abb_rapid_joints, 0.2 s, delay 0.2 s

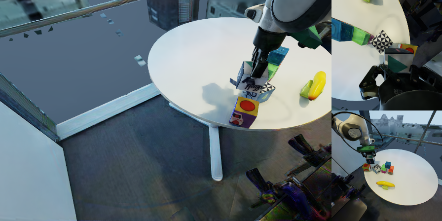R joints -6 13 0 -134 1 148 -46, 521 -56 158, 2 0 -100, -64 76 -1, 70. Camera 275 413 539, 56 -27 -78, -50 -86 -6
MoveAbsJ [-6.0,13.2,-0.1,-133.8,0.9,147.7,-46.2], vmax, fine, tool0;
g_MoveTo 70.1;

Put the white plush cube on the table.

MoveAbsJ [-8.3,21.9,3.6,-123.6,-1.6,145.2,-65.4], vmax, fine, tool0;
g_MoveTo 29.8;
